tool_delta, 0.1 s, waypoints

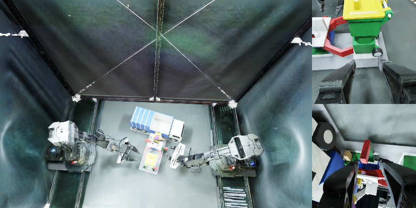R 119 1187 256, -37 82 43, -42 26 -87, 32. L -78 1183 217, 86 44 -27, -29 -1 -96, 38. Camera 1257, 3 90 44, 100 -3 0

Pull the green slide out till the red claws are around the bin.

R499500500501500499499 L501497503500502501501
